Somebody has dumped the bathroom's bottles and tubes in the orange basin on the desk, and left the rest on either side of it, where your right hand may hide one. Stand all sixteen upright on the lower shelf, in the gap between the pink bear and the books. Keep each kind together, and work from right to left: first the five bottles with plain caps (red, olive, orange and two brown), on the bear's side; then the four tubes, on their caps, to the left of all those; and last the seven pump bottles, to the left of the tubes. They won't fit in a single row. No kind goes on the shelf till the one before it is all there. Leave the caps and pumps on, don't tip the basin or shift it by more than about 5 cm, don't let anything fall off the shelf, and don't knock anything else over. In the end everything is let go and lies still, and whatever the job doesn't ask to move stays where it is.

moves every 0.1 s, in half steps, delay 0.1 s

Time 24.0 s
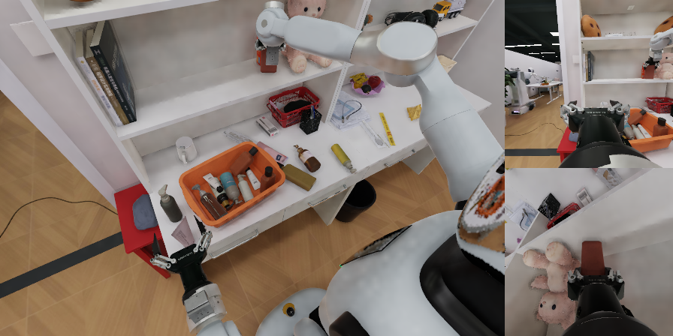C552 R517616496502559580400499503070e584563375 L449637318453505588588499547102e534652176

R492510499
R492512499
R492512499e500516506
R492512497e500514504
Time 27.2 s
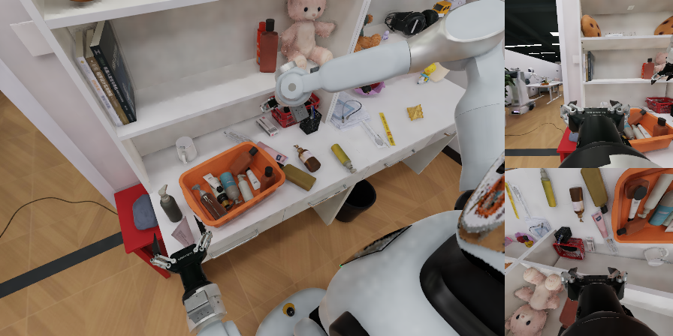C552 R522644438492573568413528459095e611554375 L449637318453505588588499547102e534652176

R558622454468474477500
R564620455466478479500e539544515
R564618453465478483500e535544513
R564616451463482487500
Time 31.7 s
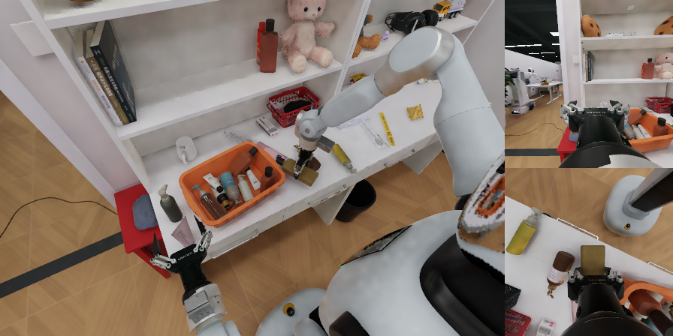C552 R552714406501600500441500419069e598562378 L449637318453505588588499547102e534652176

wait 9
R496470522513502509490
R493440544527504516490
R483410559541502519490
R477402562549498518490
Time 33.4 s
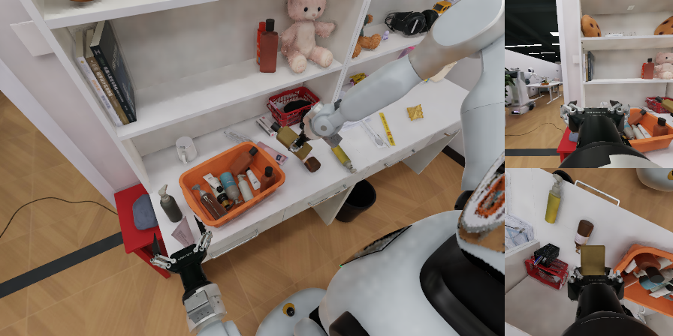C552 R542682428480584551437529428069e608545370 L449637318453505588588499547102e534652176

R464380545546512528490e531490492
R466376545544514532490e526498498
R468374544541518537490
R472372544541520539490
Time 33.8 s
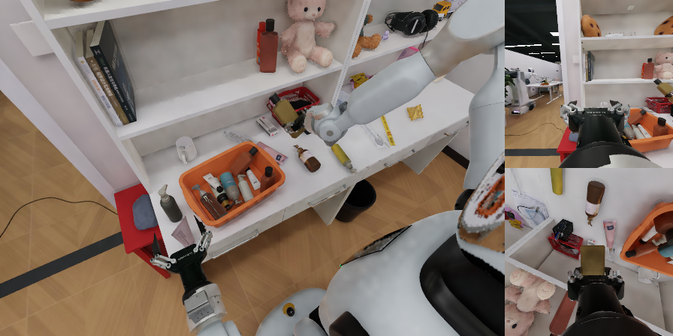C552 R535659438473561575427537443069e611542368 L449637318453505588588499547102e534652176

R475370542539520543490
R473372542537520545490e505524514
R476376550536522549490e506542527
R485380561534526557490
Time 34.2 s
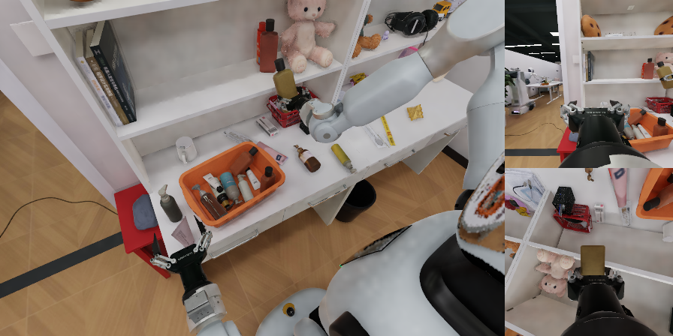C552 R529628449473523593408523467069e610544370 L449637318453505588588499547102e534652176

R493420588525524544490
R484454601518518529490e491576537
R484482597511508515490e511584539
R501504592501506508490
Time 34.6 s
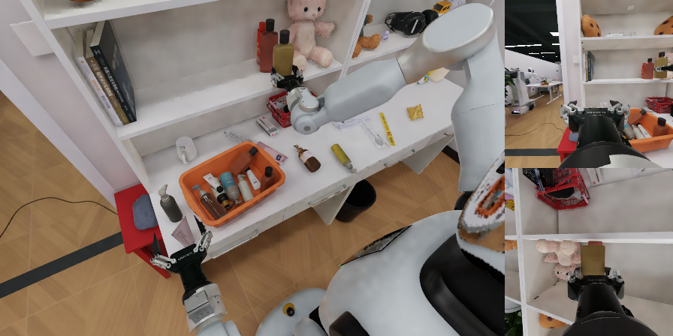C552 R526612463481501598402503481069e607554375 L449637318453505588588499547102e534652176

R510512579500506502490
R503508562e517558519
R501512544e523562520
R511520537
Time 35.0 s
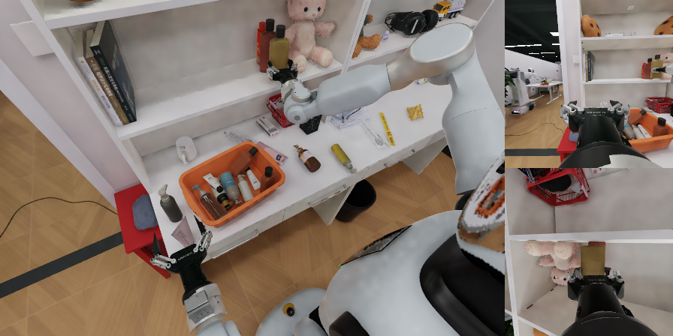C552 R523614478483500598402502483069e608565380 L449637318453505588588499547102e534652176

R516518523
R513512511
R508506505e523536508
R508508505e525542508
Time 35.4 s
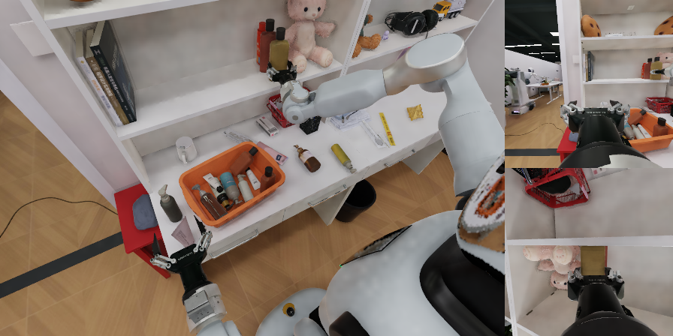C552 R523618481483500599401501483069e609571381 L449637318453505588588499547102e534652176

R515508507
R517506507
R518506505
R518506505
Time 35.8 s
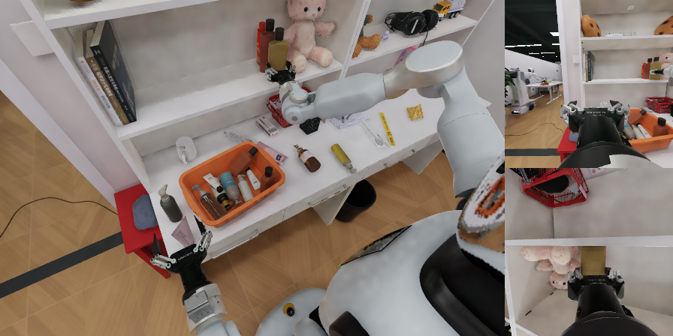C552 R523618481483500599401500483069e611575382 L449637318453505588588499547102e534652176

R512506505
R506506502
R504506500
R504504500
R504504500500500500517
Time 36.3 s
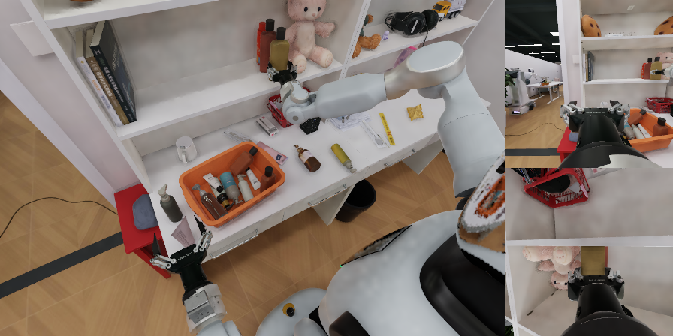C552 R524618481484500599401500484070e612576382 L449637318453505588588499547102e534652176

R504504500500500500517
R502504500500500500515
R496496498500498500505
R494496498
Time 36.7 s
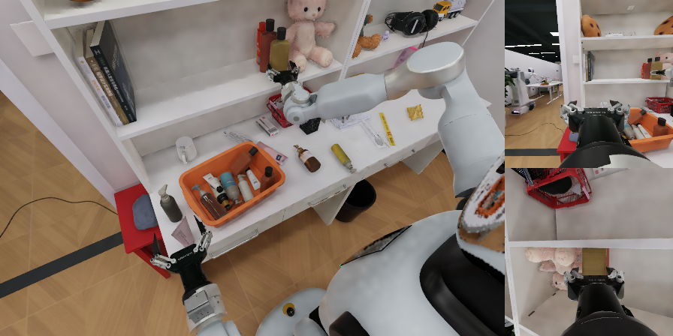C552 R525619482484500599401500484085e612576382 L449637318453505588588499547102e534652176

R496496500
R498496500
R502494474
R508492446
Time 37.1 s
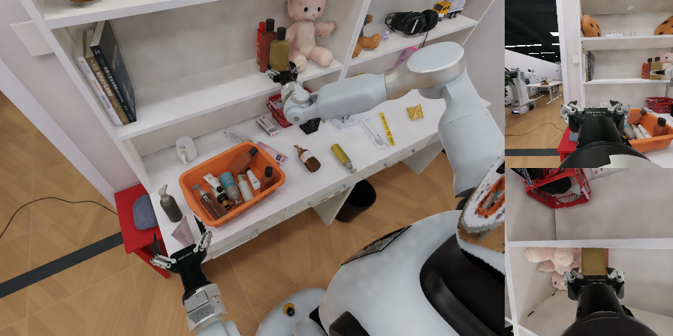C552 R525618481484500599401500484085e613576382 L449637318453505588588499547102e534652176

R511492417
R512492403e540508499
R500514396477490516500e573526496
R492540395451482532500
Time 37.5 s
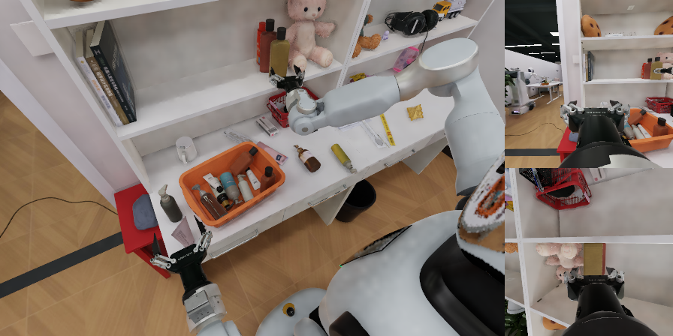C552 R527615468484499599401501484085e617574381 L449637318453505588588499547102e534652176

R483544406443478542500
R481544416442478546500
R484548426444482550500e598568476
R486554427444484550500e593578469
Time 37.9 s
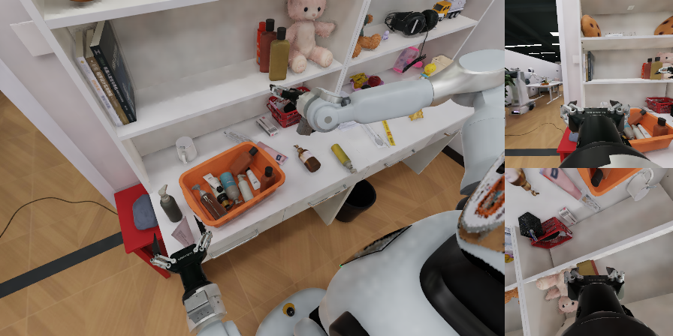C552 R524628447464533587410462477085e638581378 L449637318453505588588499547102e534652176

R490560427442486552500
R492558429444490552500
R496558429444496552500
R498562428444500550500
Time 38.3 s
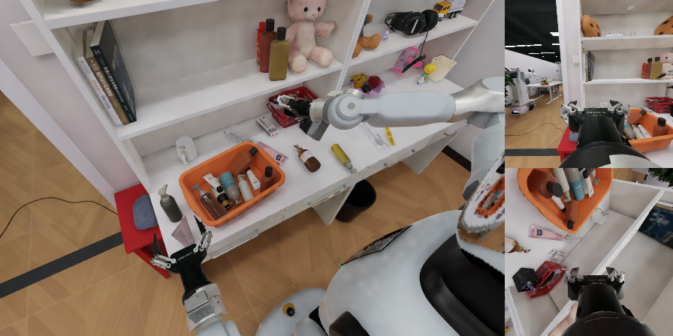C552 R520641431441547565434425495085e654593371 L449637318453505588588499547102e534652176

R500562430444506550500e551554460
R502564428444508550500e545552459
R504564428442514548500
R505566432440520543500
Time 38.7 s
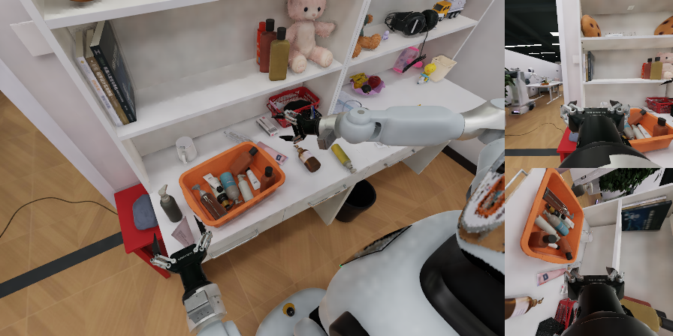C552 R519653416425545548467411532085e664603363 L449637318453505588588499547102e534652176

R503564432443524542500
R507564432443526540500
R507566434443532538500
R509566439443536534500
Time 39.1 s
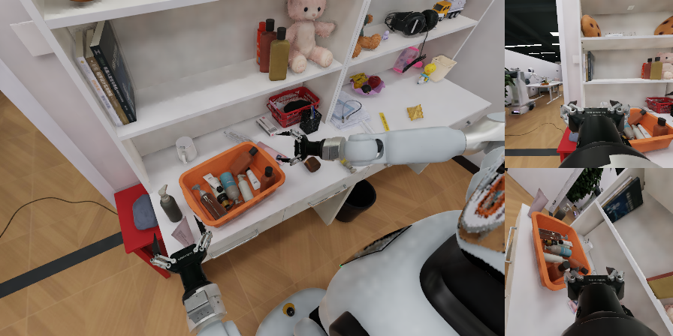C552 R520665404421540545503428570085e667609359 L449637318453505588588499547102e534652176

R501568434441538531500
R495564433441540529500e483572487
R495564435444544526500e475584484
R497562440444548522500
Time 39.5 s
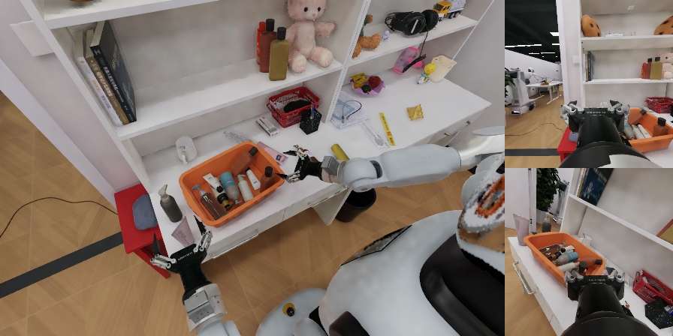C552 R523679394427544553541465585085e666619356 L449637318453505588588499547102e534652176

R496556444448546518500
R496546452455546514500
R491524467473526508500
R483502481492504505500
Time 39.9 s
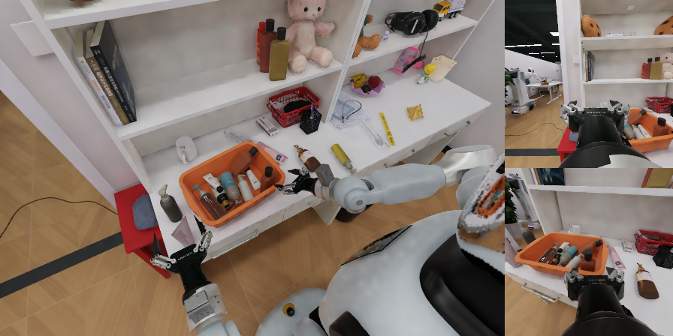C552 R525691385441556558569498572085e660633354 L449637318453505588588499547102e534652176

R492496497
R494498496
R496500498
R496500498
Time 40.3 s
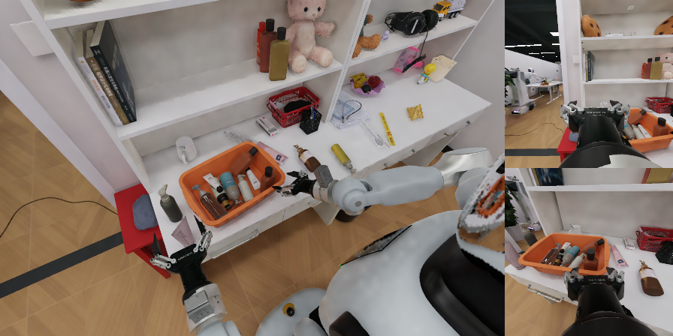C552 R524691384441556558570500572085e659635353 L449637318453505588588499547102e534652176

R496498498
R496498498
R496498498
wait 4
R485514511
R472528522500504500500
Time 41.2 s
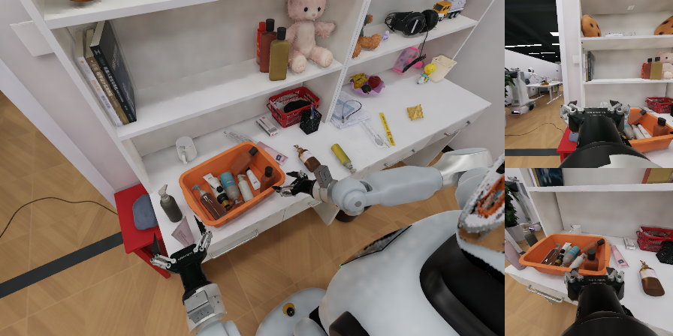C552 R523691384440556558570500572085e658636353 L449637318453505588588499547102e534652176

R470532530
R472528528
R478524526
R480522523
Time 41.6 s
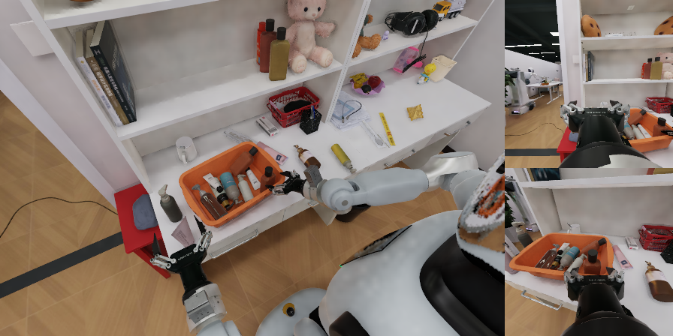C552 R517696389441556559571501570085e652640354 L449637318453505588588499547102e534652176

R482520519
R484520519
R487518517
R487516515
